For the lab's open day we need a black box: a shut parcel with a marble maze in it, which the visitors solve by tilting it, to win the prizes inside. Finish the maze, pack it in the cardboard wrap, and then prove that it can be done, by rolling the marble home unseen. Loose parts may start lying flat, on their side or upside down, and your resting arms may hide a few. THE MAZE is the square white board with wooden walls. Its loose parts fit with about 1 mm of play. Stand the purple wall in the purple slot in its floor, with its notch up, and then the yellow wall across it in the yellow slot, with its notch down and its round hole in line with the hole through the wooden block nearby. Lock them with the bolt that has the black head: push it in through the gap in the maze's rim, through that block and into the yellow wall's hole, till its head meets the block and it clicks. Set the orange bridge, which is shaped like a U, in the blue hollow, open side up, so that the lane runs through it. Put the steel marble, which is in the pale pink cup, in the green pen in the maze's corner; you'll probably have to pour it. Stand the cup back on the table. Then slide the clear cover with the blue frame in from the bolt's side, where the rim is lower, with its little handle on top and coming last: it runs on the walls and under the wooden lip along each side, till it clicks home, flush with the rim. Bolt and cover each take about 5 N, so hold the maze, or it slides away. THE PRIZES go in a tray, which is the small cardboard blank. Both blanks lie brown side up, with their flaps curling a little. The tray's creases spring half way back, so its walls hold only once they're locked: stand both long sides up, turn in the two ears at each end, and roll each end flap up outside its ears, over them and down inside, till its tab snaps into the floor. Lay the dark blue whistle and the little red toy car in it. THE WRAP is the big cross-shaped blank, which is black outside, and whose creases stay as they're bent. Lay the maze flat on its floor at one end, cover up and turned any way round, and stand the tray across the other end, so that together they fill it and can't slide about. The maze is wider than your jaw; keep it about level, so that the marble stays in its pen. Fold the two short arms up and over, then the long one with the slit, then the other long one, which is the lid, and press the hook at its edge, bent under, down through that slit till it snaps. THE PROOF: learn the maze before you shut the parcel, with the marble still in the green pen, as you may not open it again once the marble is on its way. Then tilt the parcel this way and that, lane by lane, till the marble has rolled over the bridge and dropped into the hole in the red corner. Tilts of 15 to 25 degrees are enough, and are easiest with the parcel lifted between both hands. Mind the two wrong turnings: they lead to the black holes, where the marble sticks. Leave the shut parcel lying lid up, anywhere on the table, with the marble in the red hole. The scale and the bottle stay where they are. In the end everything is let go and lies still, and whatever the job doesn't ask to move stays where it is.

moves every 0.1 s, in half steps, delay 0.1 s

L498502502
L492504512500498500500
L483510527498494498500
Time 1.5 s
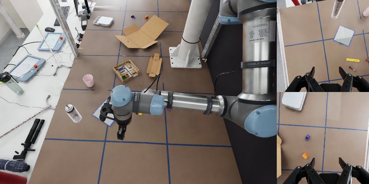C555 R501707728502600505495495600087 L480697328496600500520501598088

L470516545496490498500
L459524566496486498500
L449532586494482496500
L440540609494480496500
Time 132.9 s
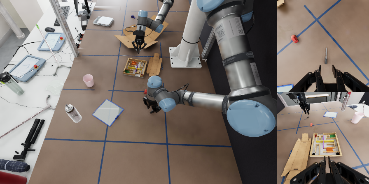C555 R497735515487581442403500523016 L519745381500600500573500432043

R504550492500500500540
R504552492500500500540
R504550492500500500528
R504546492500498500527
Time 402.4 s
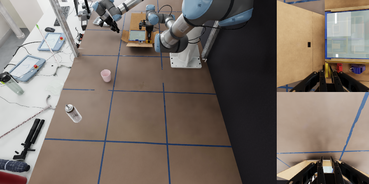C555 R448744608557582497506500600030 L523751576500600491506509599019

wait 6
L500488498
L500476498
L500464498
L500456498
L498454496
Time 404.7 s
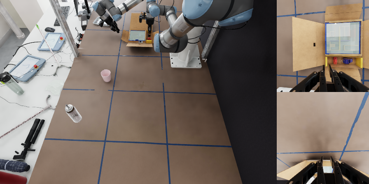C555 R448744608557582497506500600030 L524734576500600491506509599019

L496498498
L496498498
hold
hold
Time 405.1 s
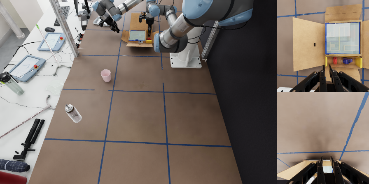C555 R448744608557582497506500600030 L523734576500600491506509599019

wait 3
L500502500502502500500
L496506504504508500500
L492510508508516498500
L485516515512528498500
L479520519518540497500
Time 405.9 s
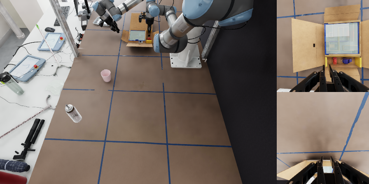C555 R448744608557582497506500600030 L523734577500600493509507599019

L473524523524552497500
L467528525528564499500
L461528528532572503500
L457526528534580505500
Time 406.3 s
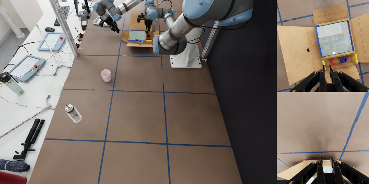C555 R448744608557582497506500600030 L520736580500600502528498596019

L455524528536588509500
L453520524539592512500
L453516522541596518500
L453510516541596522500
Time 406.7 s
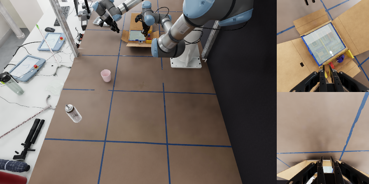C555 R448744608557582497506500600030 L515739583501598517560486579019

L454506512541596526500
L458502506539594530500
L460498502537590533500
L464496497535584533500
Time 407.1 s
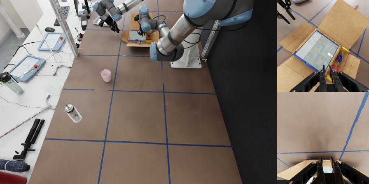C555 R448744608557582497506500600030 L509739585501594534587482546019

L468494493533578533500
L472494491529568531500
L478494489525558529500
L482494489521546525500
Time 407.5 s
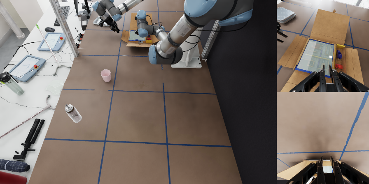C555 R448744608557582497506500600030 L505738585503589546599491512019

L488496490515534517500
L492498492508522512500
L494500496504512506500
L496502496502506504500
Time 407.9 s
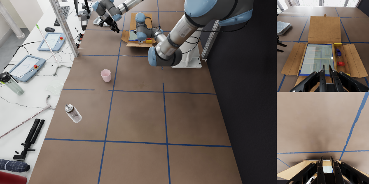C555 R448744608557582497506500600030 L504737584503585552600499496019

L498504498
L498504498
L498504498
hold
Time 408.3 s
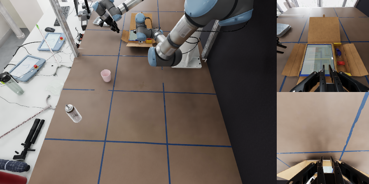C555 R448744608557582497506500600030 L503737584503585553600500494019

hold
hold
hold
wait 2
L502508500500500500540
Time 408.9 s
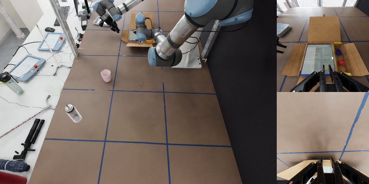C555 R448744608557582497506500600030 L503738584503585553600500494019

L502516502500500500540
L502522502500500500540
L502526504500500500540
L504524506500500500531
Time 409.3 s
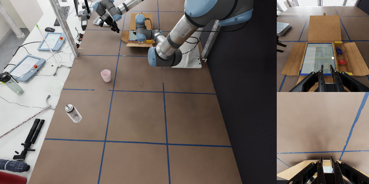C555 R448744608557582497506500600030 L503740583503585552600500494036

L504522508502500500517
L504520508
L504518508
L504514508
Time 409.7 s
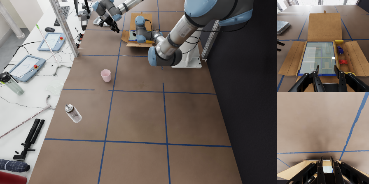C555 R448744608557582497506500600030 L503743583503585552600500495059

L504512506
L506512506
L506510506
L506510506
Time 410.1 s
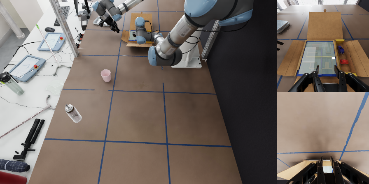C555 R448744608557582497506500600030 L502745583502585553600500495060

L506508508
L504506508
L504504508
L504504508
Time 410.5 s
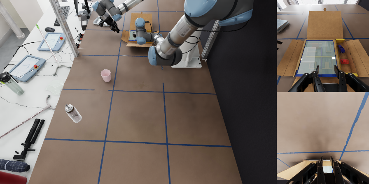C555 R448744608557582497506500600030 L503746583502585553600500495060

L504504506
L506504506
L506504506
L506504506
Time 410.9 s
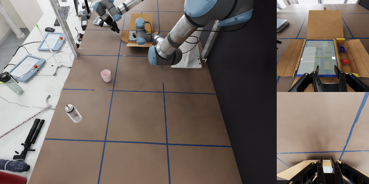C555 R448744608557582497506500600030 L502747583502585553600500495060

L506504506
L504504506
L504506506
L506508504
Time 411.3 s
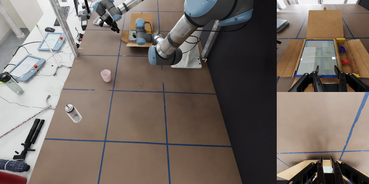C555 R448744608557582497506500600030 L502748584502585553600500495060

L506508504
L506508502
L506506502
L506506500
